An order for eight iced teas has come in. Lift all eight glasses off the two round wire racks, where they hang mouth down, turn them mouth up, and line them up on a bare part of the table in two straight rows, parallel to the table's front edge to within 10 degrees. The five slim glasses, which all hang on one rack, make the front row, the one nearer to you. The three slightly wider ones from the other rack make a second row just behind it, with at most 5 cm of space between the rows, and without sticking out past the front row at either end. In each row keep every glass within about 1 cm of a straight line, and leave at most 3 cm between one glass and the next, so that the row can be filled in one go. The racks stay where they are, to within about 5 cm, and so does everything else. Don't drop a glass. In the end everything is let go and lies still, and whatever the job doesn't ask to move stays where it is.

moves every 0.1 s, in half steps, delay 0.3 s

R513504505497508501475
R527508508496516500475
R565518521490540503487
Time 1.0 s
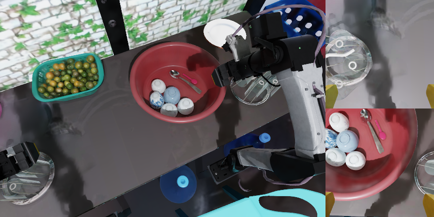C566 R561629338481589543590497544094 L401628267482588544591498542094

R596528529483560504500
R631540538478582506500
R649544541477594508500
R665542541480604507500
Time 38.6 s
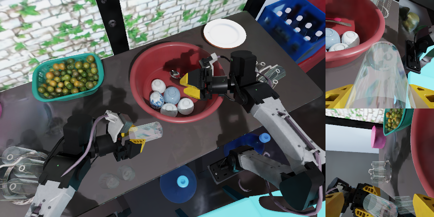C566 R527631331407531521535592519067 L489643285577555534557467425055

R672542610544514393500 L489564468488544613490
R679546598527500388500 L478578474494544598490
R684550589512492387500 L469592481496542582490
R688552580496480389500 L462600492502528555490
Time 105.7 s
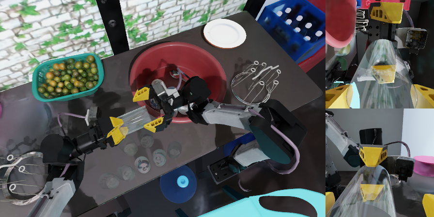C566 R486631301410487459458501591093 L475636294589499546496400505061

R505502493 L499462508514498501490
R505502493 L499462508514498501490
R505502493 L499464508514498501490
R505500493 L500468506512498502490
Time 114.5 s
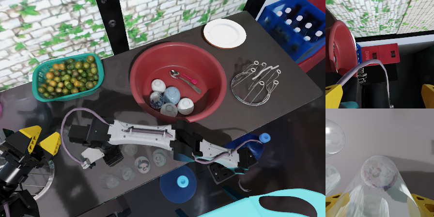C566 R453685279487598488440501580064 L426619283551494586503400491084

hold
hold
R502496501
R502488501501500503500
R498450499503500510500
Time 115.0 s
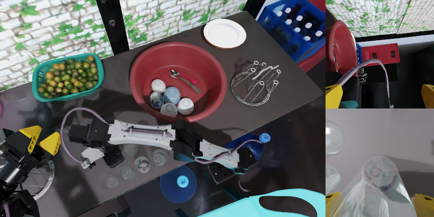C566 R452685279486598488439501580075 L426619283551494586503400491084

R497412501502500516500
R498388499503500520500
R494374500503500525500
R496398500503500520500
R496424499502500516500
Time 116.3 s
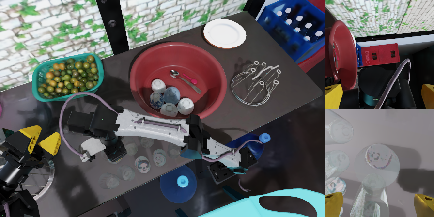C566 R460665284481598489441498581075 L426619283551494586503400491084

R505476491
R505476491
R507476494
R507476494
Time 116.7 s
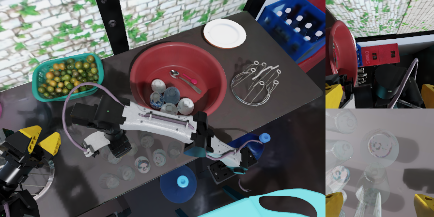C566 R462662285482598489440498580075 L426619283551494586503400491084

R507476494
R507476494
R506476496
R503478497
R501488496
hold
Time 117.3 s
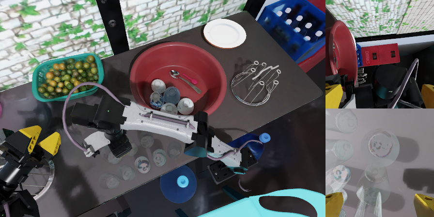C566 R462661285481598489440497580075 L426619283551494586503400491084

hold
hold
hold
hold
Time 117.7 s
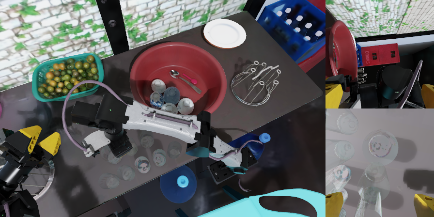C566 R462659284479597489440496580075 L426619283551494586503400491084

hold
hold
hold
hold
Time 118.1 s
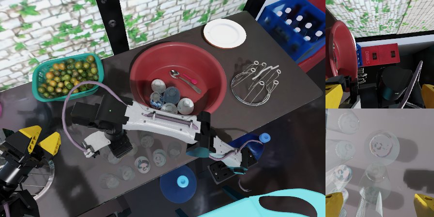C566 R463659284480597489440496580075 L426619283551494586503400491084

hold
R499504502
R499504502
R499504502
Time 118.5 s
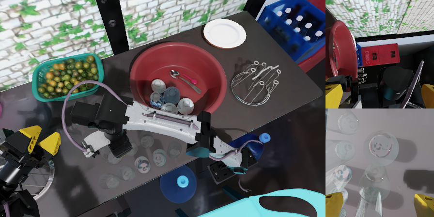C566 R462659284479597490440496580075 L426619283551494586503400491084

hold
R500504500
R500506500
R500506500
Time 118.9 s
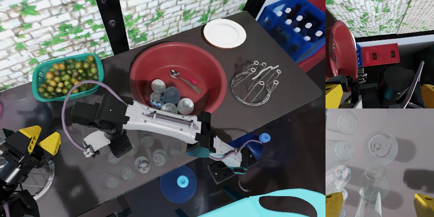C566 R462659284479597490440495580075 L426619283551494586503400491084

done
